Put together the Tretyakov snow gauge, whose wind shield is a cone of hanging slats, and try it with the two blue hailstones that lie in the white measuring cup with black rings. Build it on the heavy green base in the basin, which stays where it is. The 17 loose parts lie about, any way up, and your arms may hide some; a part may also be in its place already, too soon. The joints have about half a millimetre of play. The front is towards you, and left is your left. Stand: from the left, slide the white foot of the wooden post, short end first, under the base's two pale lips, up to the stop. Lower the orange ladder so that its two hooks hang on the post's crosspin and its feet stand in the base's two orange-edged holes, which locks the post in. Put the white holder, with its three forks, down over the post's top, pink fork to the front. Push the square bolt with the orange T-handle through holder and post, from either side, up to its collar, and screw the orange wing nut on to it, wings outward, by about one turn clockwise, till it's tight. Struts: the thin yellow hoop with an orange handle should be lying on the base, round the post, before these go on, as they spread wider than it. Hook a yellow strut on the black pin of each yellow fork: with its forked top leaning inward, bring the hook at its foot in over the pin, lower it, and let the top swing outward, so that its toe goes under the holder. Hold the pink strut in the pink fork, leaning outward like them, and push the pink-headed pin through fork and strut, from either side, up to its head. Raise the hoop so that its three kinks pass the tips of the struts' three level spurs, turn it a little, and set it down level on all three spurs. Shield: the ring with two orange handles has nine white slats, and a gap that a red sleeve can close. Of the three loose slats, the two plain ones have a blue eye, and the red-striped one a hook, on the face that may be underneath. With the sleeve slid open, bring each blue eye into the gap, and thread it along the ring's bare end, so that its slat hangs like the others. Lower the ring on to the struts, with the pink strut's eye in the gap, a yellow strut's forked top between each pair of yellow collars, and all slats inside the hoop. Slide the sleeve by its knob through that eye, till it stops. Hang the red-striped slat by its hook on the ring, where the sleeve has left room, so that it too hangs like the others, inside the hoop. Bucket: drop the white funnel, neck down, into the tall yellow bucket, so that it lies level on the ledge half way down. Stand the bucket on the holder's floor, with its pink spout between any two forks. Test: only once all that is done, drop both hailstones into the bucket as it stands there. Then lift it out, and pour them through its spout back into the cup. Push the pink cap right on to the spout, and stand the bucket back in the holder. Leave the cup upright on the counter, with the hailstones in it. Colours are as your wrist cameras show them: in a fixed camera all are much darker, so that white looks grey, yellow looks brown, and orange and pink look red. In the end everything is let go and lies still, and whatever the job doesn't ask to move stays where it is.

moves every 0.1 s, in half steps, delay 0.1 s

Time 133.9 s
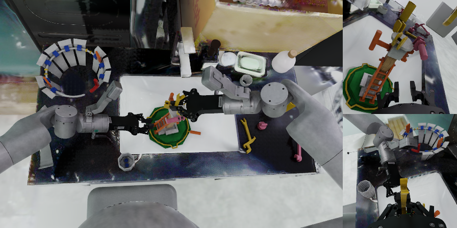C570 R525668314412547508511505599008e628615245 L515707310595528511526444421021e399657253

R432560569510504503494
R459568545506502501494e464522565
R481572525504500498494e475526541
R503558508502496498494
R513542492502488500494
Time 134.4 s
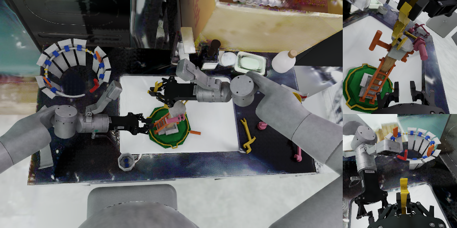C570 R513680327411544512512497599008e619615263 L515707310595528512526444421021e399657253

R513524494502492500494
R506512497
hold
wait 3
R503504496
R505506495
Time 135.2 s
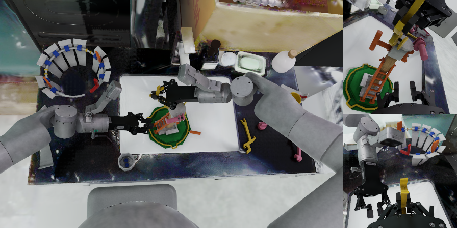C570 R515684326410544509508495600008e618617264 L515707310595528512526444421021e399657252

R509506495
R509506495500500498494
R505504495
R503502496
R503502496
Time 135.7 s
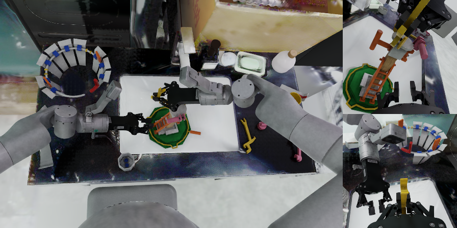C570 R516685325411544509507495600008e618617264 L515707310595528512526444421021e399657252

R503502496
R501502496
R502500498
R501500496
R501498496e498490500
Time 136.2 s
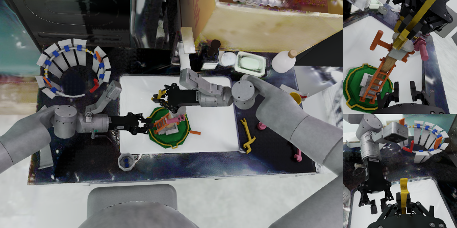C570 R516686324411544509507495600008e619617263 L515707310595528512526444421021e399657252

R500498498498502500494e498490500
R500500500498504498494
R500500500498506500494
R500500502498506500494
R500500502496506500494
